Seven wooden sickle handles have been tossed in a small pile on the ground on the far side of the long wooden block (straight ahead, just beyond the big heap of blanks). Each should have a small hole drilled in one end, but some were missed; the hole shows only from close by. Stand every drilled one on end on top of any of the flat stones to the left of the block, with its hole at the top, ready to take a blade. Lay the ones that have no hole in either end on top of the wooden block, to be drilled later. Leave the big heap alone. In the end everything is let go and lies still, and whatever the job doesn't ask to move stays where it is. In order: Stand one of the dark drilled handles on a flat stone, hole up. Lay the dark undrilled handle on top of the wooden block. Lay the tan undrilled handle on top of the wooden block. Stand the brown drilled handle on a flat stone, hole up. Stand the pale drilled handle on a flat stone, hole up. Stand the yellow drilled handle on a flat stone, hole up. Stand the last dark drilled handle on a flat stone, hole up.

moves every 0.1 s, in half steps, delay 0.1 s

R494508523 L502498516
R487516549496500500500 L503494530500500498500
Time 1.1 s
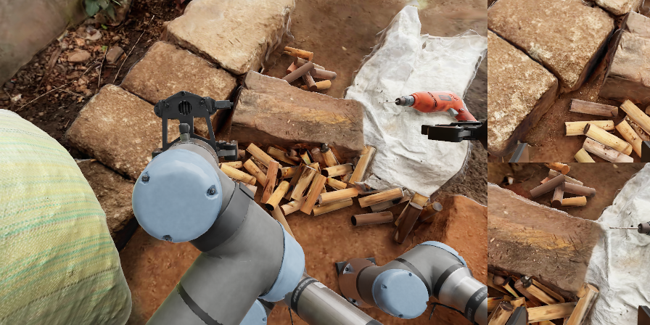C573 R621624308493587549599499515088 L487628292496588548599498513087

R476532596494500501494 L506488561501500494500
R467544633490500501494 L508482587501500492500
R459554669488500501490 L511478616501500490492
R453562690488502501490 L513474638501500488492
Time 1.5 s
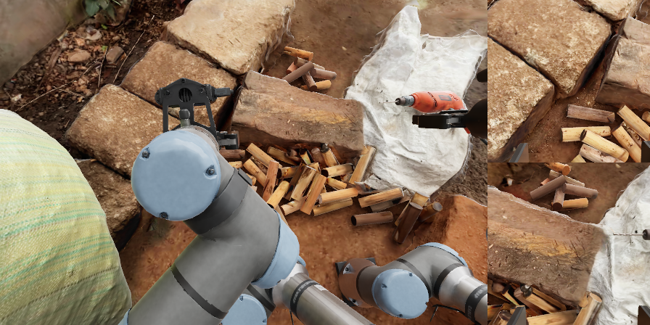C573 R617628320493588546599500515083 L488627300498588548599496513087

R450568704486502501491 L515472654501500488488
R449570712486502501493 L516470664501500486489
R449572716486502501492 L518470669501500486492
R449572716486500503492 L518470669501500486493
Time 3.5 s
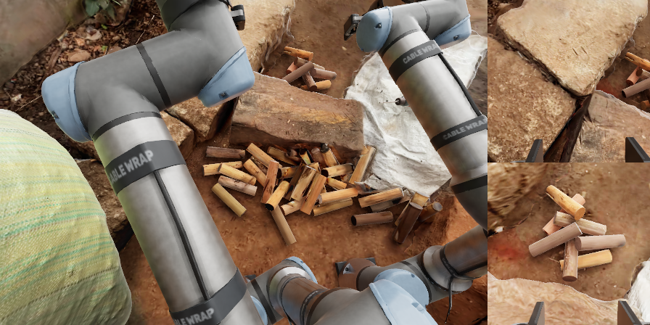C573 R598654398493595529599504513061 L494617354511586549597480513067

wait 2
R497508506498506504500 L488488499500510502500
R493516511495512506500 L478476500500520504500
R483556528488534515500 L456478522499548508500
R476596542482554522500 L438488542499574512500
R468634559473576529500 L428502557503600512500
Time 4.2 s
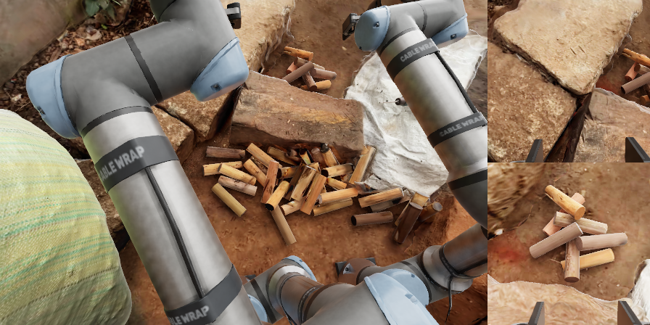C573 R597658400492596527600507505061 L490615355515587547598482501067

R463662573467592533500 L423514565507618513500
R458676584460604534500 L428520559515626512500
R455682590456610534500 L433522552519630508500
R453682592457606530500 L442522540524622504500
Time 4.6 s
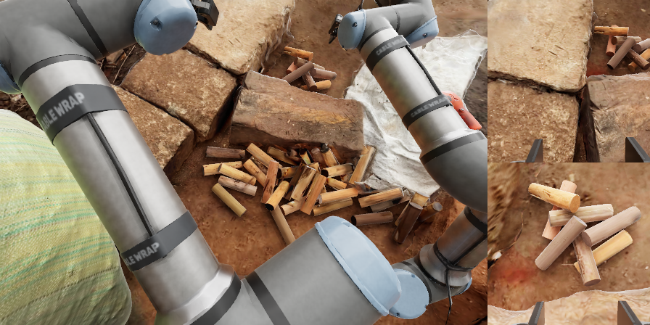C573 R593677409487598517592519465061 L482616363532587538588488453067

R453678594457602526500 L449522531526612503500
R456666584462588520500 L453526528526594501500
R459654574466574515500 L455530528524578498500
R464634557475556510500 L461532528518554498500
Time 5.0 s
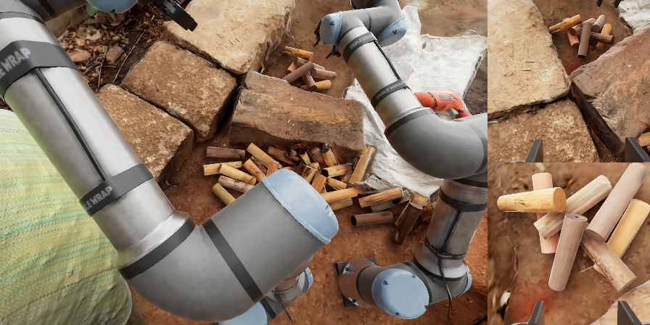C573 R587698420482598507568518429061 L475619367546584529558496419067

R470618541481540506500 L467532527512536497500
R477592526487526505500 L476524522508520499500
R482572516494514503500 L485516515504510498500
R487546509496508502500 L491510509
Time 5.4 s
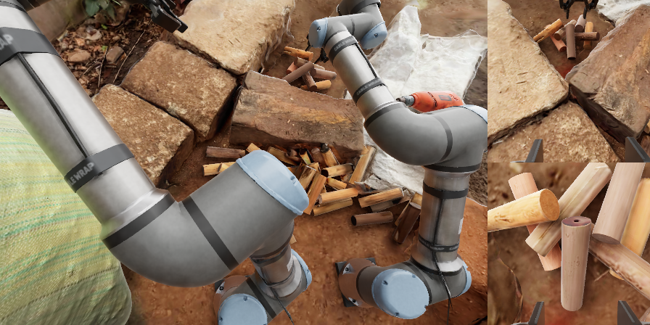C573 R584711425480598503555514417061 L472622370551582526546500411067

R489528505 L495504506
R492514503 L498502502
R494506501
R496504500
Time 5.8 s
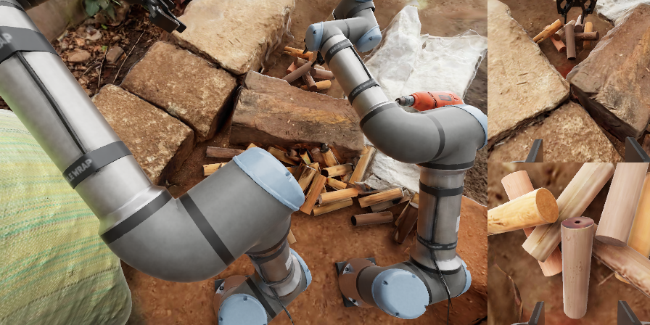C573 R583715425480598502553513416061 L472623370551582526545500411067

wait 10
R490518499
R480538498
R462566494479502506500
R451592491461506510500
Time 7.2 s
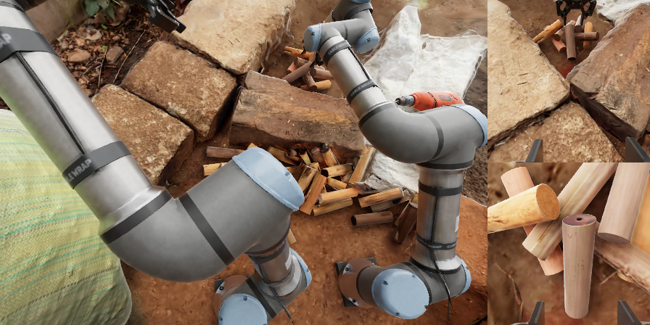C573 R581719425479598500553512416061 L471623370551582526545500411067

R445614487459506510500
R443630482467504509500
R454628481477502506500
R460622482488502503500
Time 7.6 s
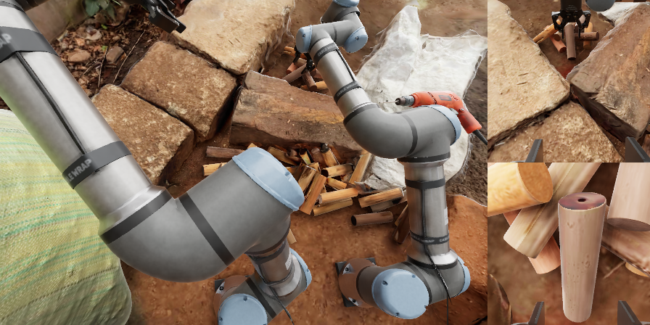C573 R575731424475596487551502414061 L471623370551582526545500411067

R469600485494500501500
R477578488
R487554491
R493534493
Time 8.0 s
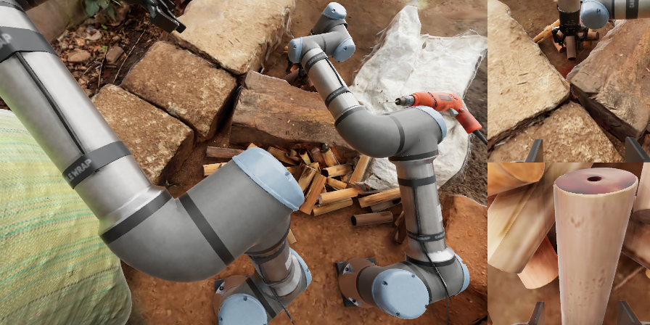C573 R571742422474596485551500414061 L471623370551582526545500411067

R496520496
R498512498
R500508498500500500460
R500506500500500500460
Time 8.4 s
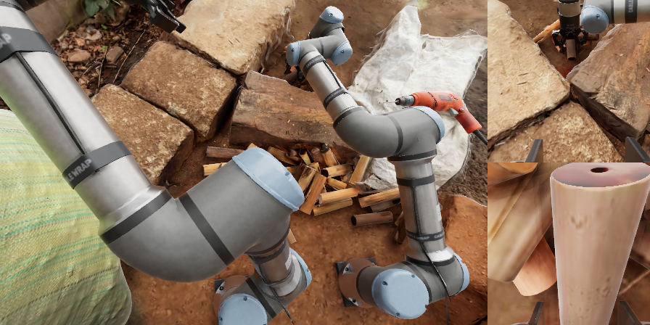C573 R571744422474595485551500414061 L471623370551582526545500411067

R500504500500500500460
hold
R500502500500500500460
R502502500500500500464
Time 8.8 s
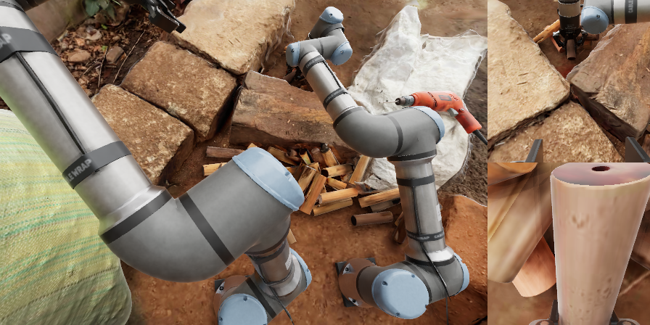C573 R571744422474596485551500414036 L471623370551582526545500411067

R502502498500500500464
R502502498498500500464
R502502498
hold
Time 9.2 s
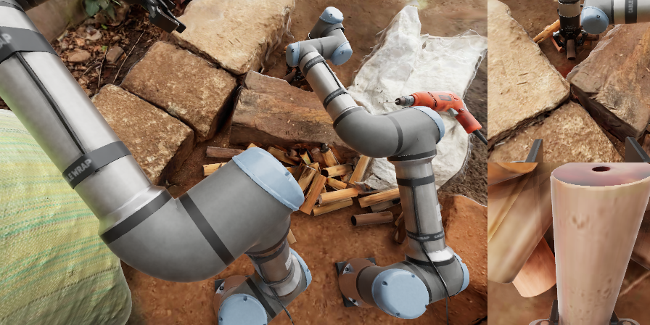C573 R571744422474595485551500414036 L471623370551582526545500411067

hold
hold
hold
hold
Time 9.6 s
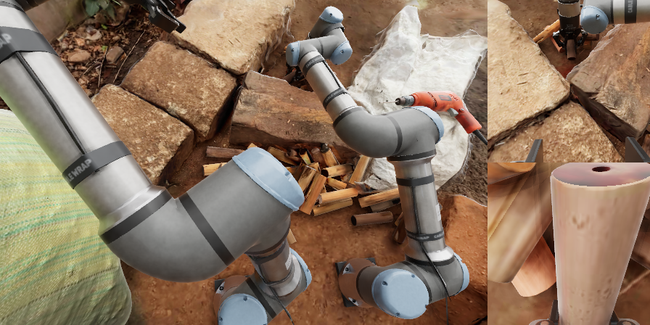C573 R571744422474595484551499414036 L471623370551582526545500411067

hold
R500480500
R500458500
R494412503504498500490
R487366509508494503490
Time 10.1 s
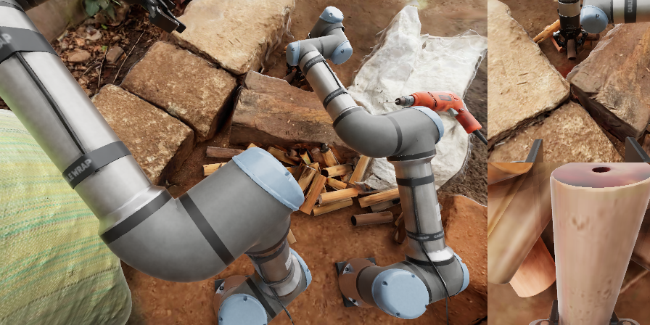C573 R571743421475595483551499414036 L471623370551582526545500411067

R470324519519482508490
R455300526529470511490
R435290532543456514490
R418286536553446517490
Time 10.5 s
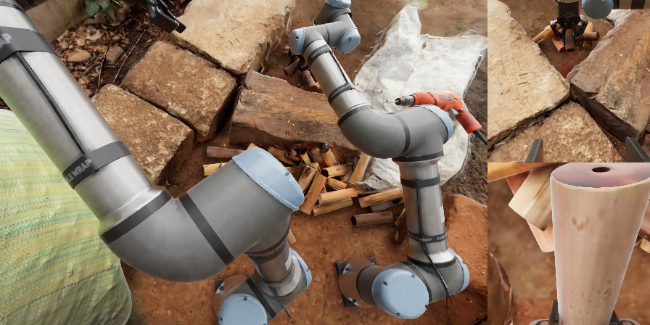C573 R568723424473596489558507419036 L471623370551582526545500411067

R398290538565434518490
R382296539575426517490
R364308539583420514490
R350318537592416509490
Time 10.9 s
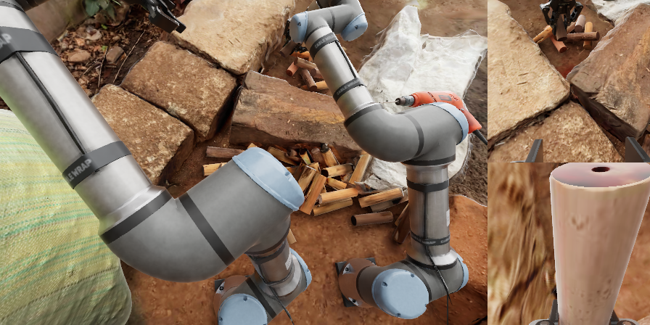C573 R555699429466594506576531443035 L471623370551582526545500411067

R334338534596414503490
R324354531601414498490
R311378526605414492490
R301396521608416486490
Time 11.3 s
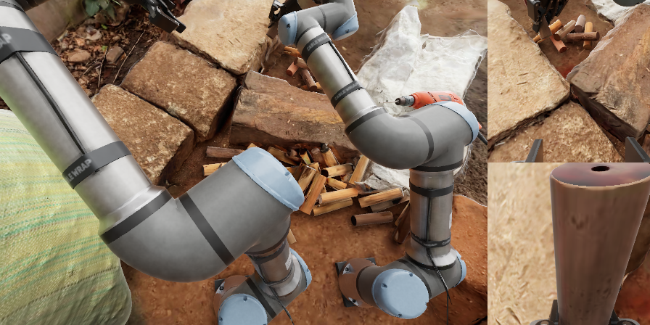C573 R536681433458586529588546490035 L471623370551582526545500411067

R289424515608422481490
R282444511607428476490
R281476503599438476490
R281506499591446475490
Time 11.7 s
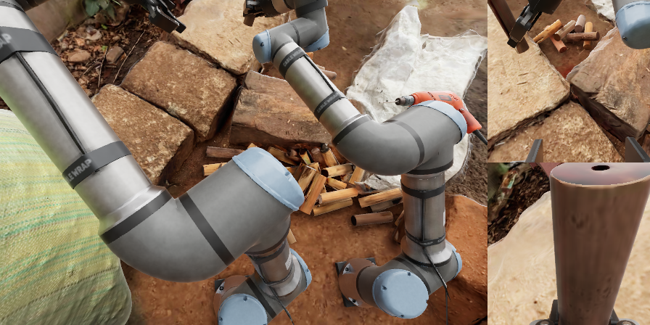C573 R510673436451571550587532538035 L471623370551582526545500411067

R300534492572460479490
R320552488556470483490
R355560488537482490490
R383566488523488492490
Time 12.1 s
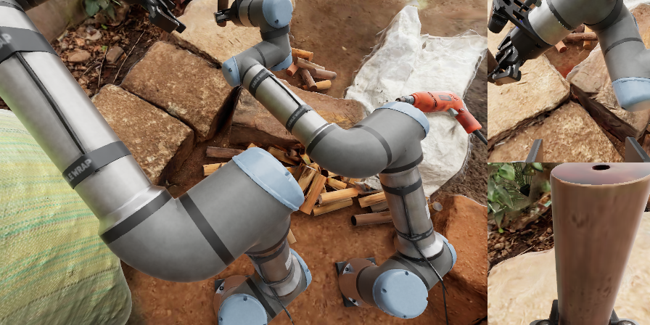C573 R487678435448560561581511558035 L471623370551582526545500411067

R419558490512494497490
R444550493506496499490
R466534495
R480520496
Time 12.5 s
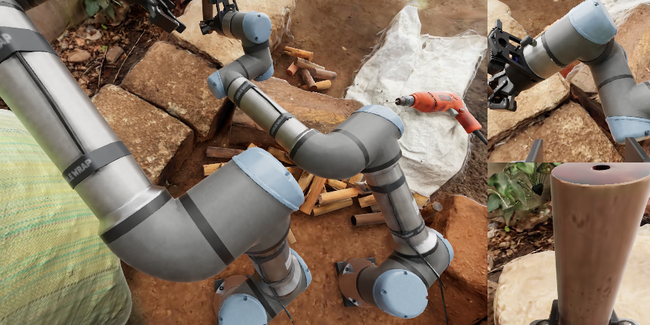C573 R478685434447558563579507561035 L471623370551582526545500411067

R488508497
R494502497
R496498498
R498496500
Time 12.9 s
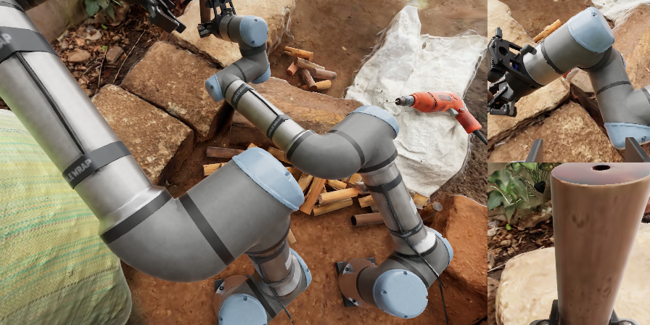C573 R477687434447557563579507561035 L471623370551582526545500411067

R500496500
hold
R500494500
R500494500
R500496500
R502496500
R502496500
R502496500
R502496500
R502496500
R502496500
R502496500
R502496500
R502496500
R500496500
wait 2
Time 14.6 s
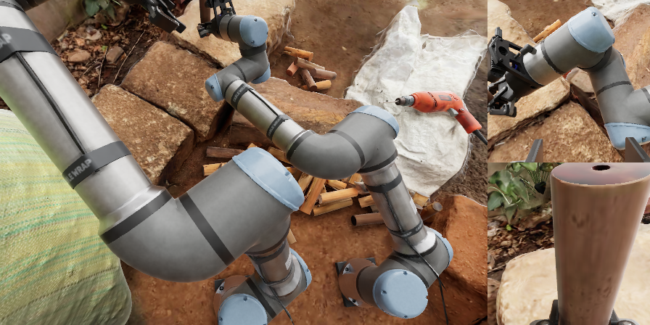C573 R477686434447557563579507561035 L471623370551582526545500411067

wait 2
R498502500
R498504500
R500506500
R500508500
R500508500
R500510500
R500514500
R500514500
R500516500
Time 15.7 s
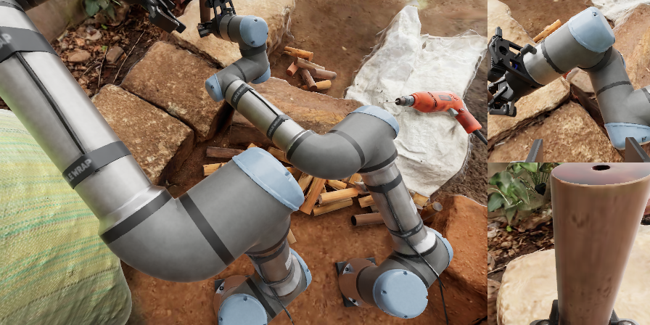C573 R477686434447557563579507561035 L471623370551582526545500411067

R500516498
R500516498
R500514500
R500512500
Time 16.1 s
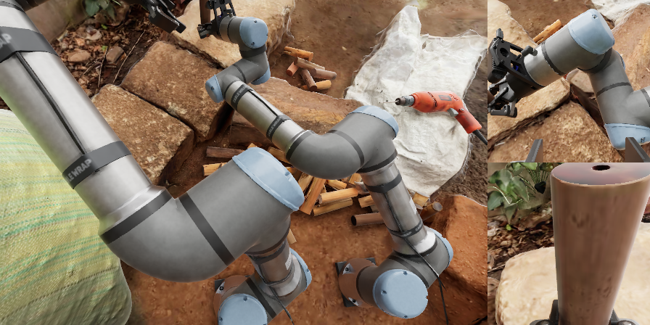C573 R477688434447557563579507561035 L471623370551582526545500411067

R498512500
R498512500
R498512500
R500512500
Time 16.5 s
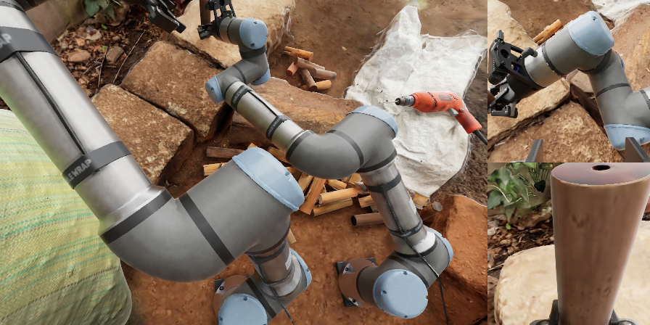C573 R477689434447557563579507561035 L471623370551582526545500411067

R500512500
R500514500
R500514500
R500512500
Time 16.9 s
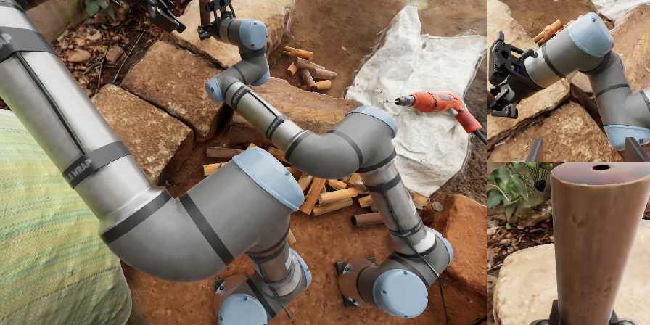C573 R477689434447557563579507561035 L471623370551582526545500411067

R500512500
R500512498
R500512498
R500514498
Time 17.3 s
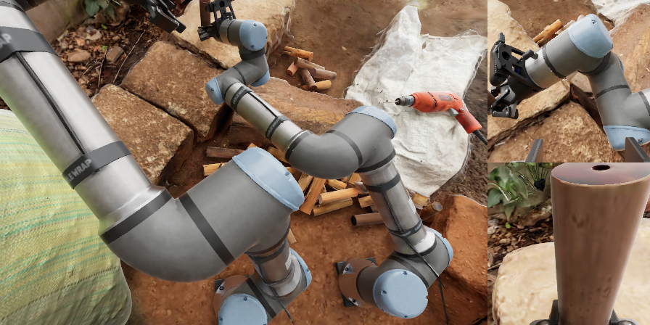C573 R477690434447557563579507561035 L471623370551582526545500411067

R500500500
hold
R500498500
R500496502
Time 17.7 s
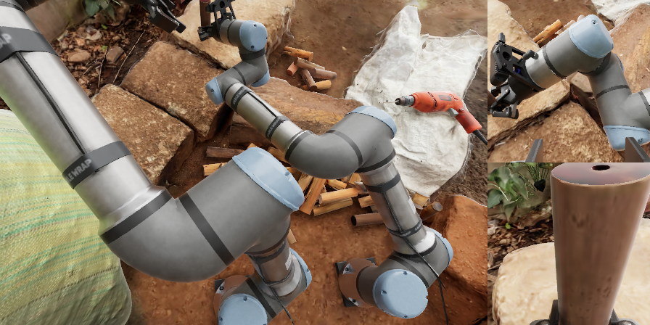C573 R477690434447557563579507561035 L471623370551582526545500411067

R498496502
R498496502
R498496502
hold
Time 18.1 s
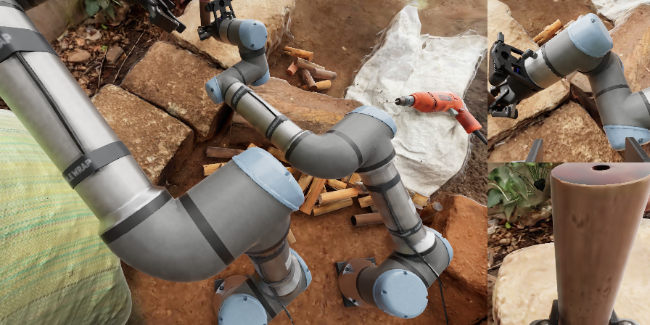C573 R477689434447557563579507561035 L471623370551582526545500411067

hold
hold
R500500500502500500534
R500500498502500500534
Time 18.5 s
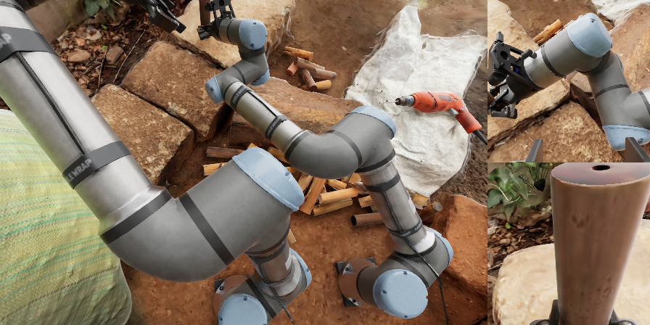C573 R477689435447557563579507561035 L471623370551582526545500411067

R500498498502500500534
R502500498500500500534
R512484485500500500529
R523468472500500500513
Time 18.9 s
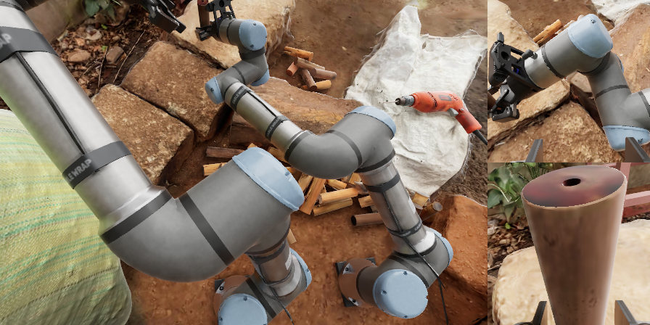C573 R477690434447557563579506561070 L471623370551582526545500411067

R557446451503492492500
R589430434506486482500
R633442433510466459500
R671460438514448439500
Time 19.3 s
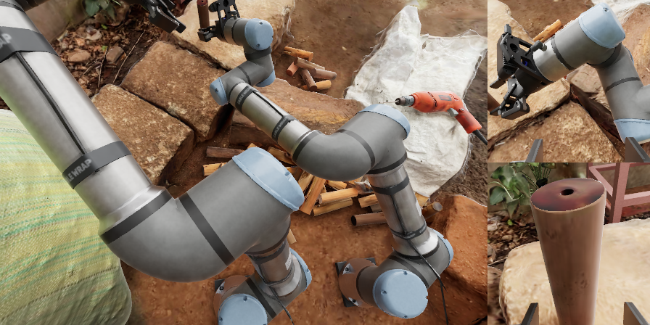C573 R484684429447559562577502564070 L471623370551582526545500411067

R692484451516428423500
R703502460516416415500
R706516468517406413500
R706524474516400415500
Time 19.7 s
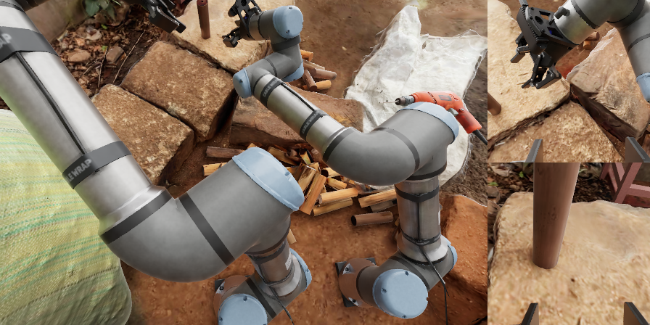C573 R507683423452572551551475583070 L471623370551582526545500411067

R703528480514392421495
R701530482511388425495
R700532486507384430493
R698530487504382436490
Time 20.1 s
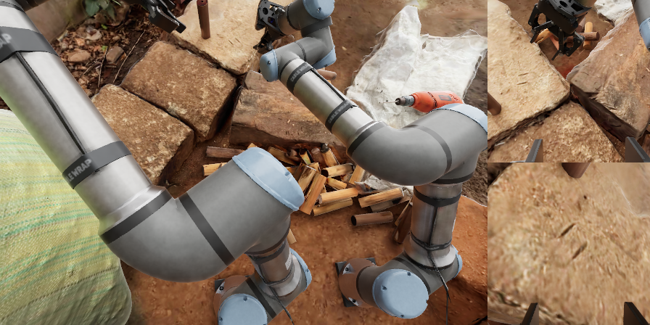C573 R531687421460585534499462592066 L471623370551582526545500411067

R698532487502378442500
R696536487499376448500
R696544487495372453500
R696546487492370459500
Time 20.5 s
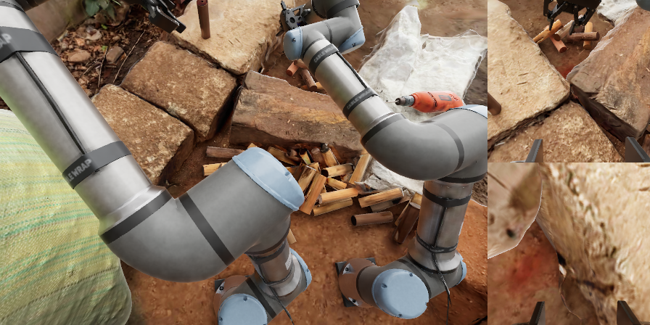C573 R555691420469594517445468577060 L471623370551582526545500411067

R690550487487372467500
R688554484485372472500
R673562483484382480500
R656566483483390486500
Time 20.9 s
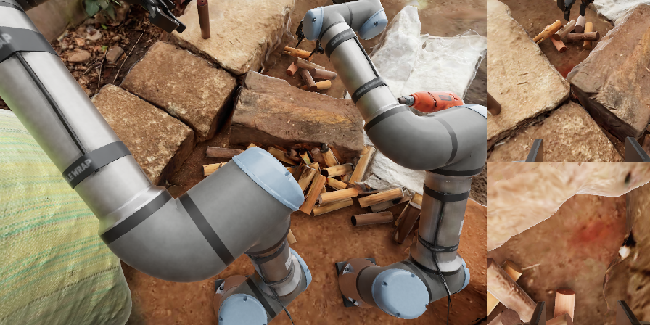C573 R577697419480598498409482538060 L471623370551582526545500411067

R626572482485412490500
R600578482486428495500
R566570484490452497500
R542562486492468497500
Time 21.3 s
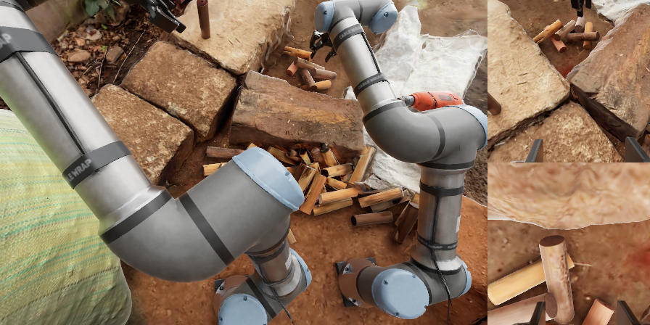C573 R592706417486598485401487505060 L471623370551582526545500411067

R523544490496482500500
R513528495498490500500
R506518497
R504510498
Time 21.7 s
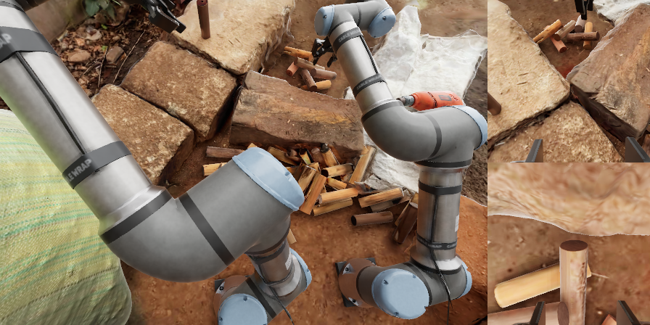C573 R594711416488598483401487497060 L471623370551582526545500411067

R502506498
R502504498
hold
hold
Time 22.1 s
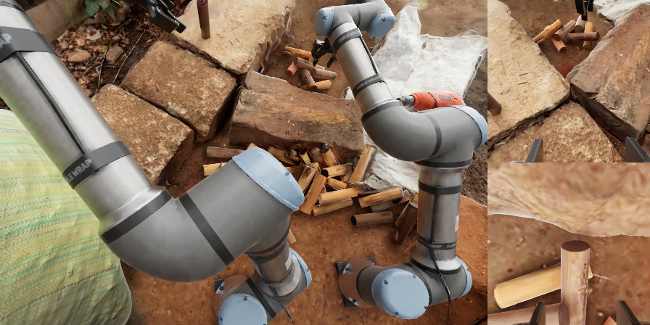C573 R595711416488598482401487497060 L471623370551582526545500411067

hold
hold
hold
hold
hold
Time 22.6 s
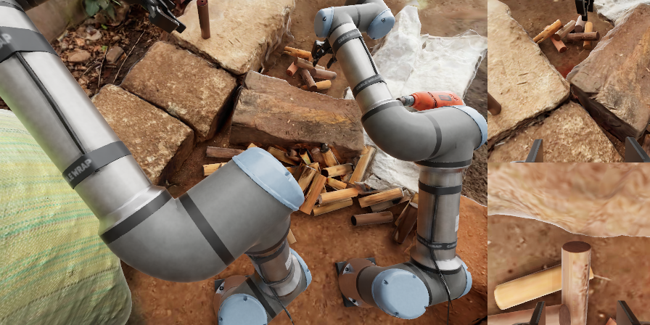C573 R595712415488598483401487497060 L471623370551582526545500411067

R500496502
hold
hold
hold
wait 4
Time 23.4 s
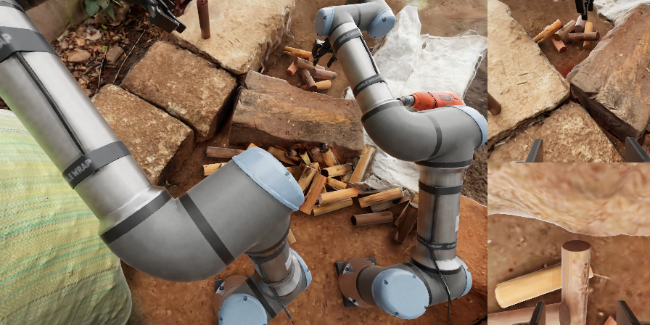C573 R595711416488598483401487497060 L471623370551582526545500411067

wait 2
R496522496
R495538491
R489570485498502500500
R486596481
R484608478
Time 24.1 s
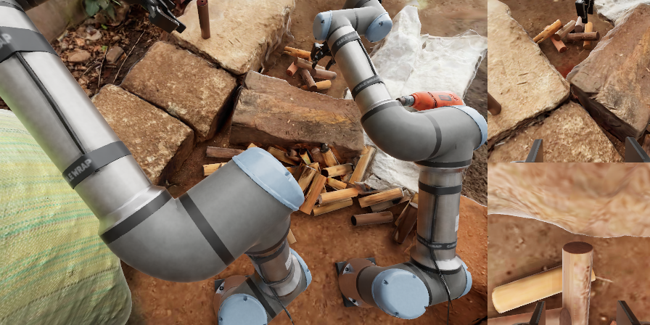C573 R594717415488598482401487497060 L471623370551582526545500411067

R482616478
R484610478
R486602481
R489580485
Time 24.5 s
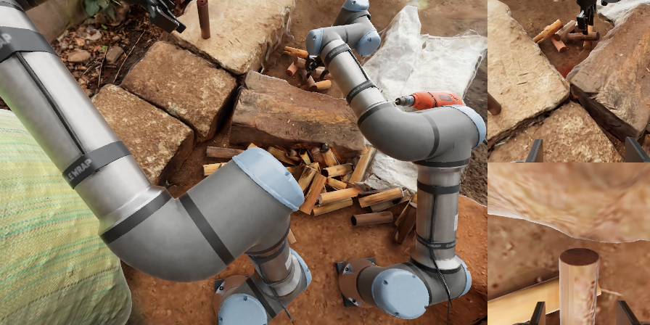C573 R593731412488598482401487498060 L471623370551582526545500411067

R491562487
R493540491
R495524493
R496514496
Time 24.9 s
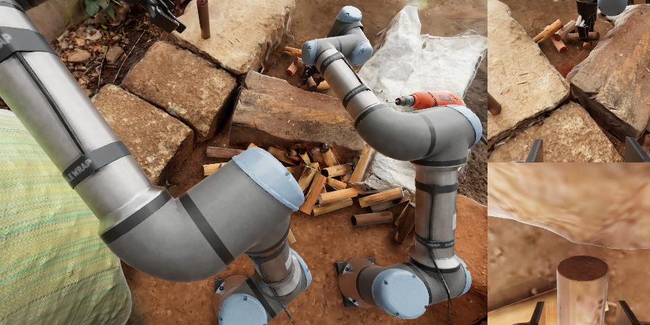C573 R592738411488598482401487498060 L471623370551582526545500411067

R498506498
R498502500500502500460
R498500500500502500460
R498500500500500500460
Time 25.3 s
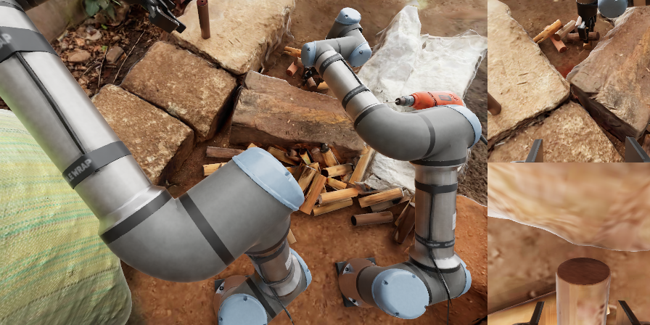C573 R592738411488598482401487498060 L471623370551582526545500411067

hold
R498500500500500500460
R498500500500500500463
R498500500500500500463
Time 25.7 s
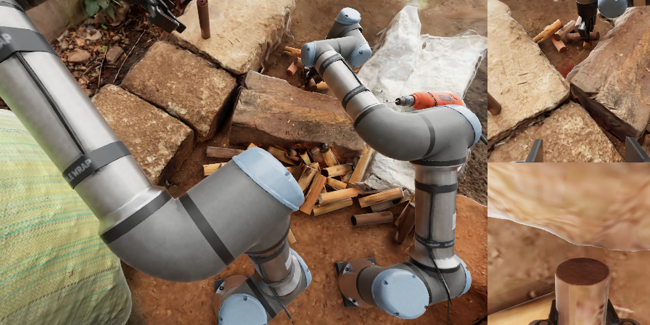C573 R592738411488598482401487498037 L471623370551582526545500411067

R498500500500500500463
R494480503 L520506502
R487460509 L542512504
R512428517509484511490 L586524506500504502500
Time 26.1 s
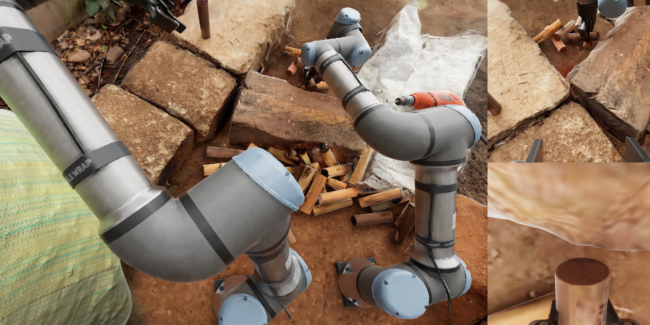C573 R591738411488598482401487498037 L472623370551582526545500411067

R540402526520468522490 L626534506500506502500
R569380517535446534490 L660546508500516504500
R590366505550428545490 L682556510499524508500
R589364475562416548490 L696562511499544510500
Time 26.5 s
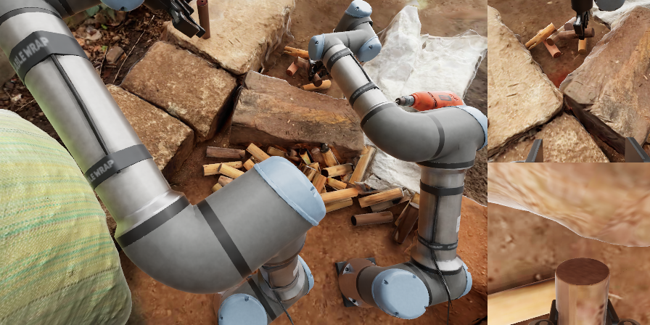C573 R596727413480597488404478482037 L488628371551583523541500409067

R582360448570410549490 L704566512499562514500
R559360411578408546490 L710560515499584514500
R538358383582408542490 L711556517499600512500
R508362356583416536490 L713548517497602508500
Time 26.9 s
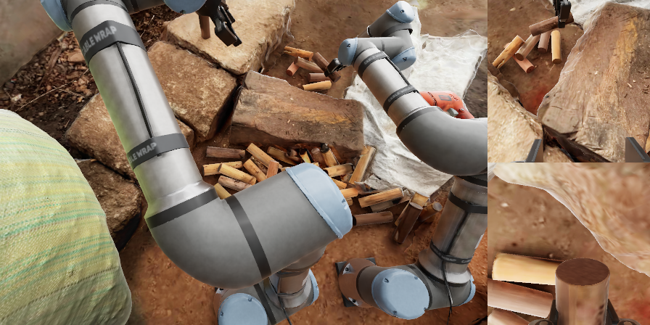C573 R605711406461592505424471441037 L512635373551586509515501401067

R484366338579424530490 L716544515498600502500
R461374329572436525490 L712550511496584498500
R443382328562446520490 L706556506496568496500
R431394343549460515490 L687564502498548496500
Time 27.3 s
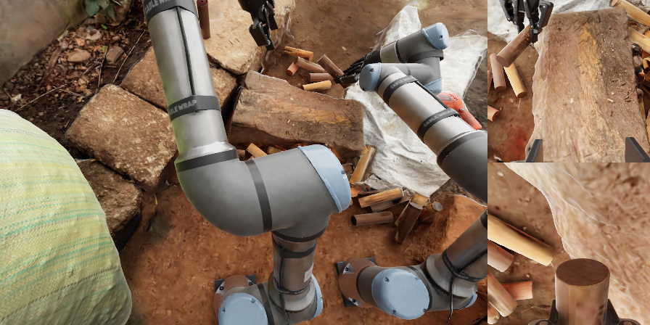C573 R603695387447582519450487415037 L538641375550586488476500403067

R424404358539470510490 L669570499498534498500
R425416384525482507490 L641568496498520498500
R431426407516488504490 L619566496500512498500
R442442434510494503490 L591558495
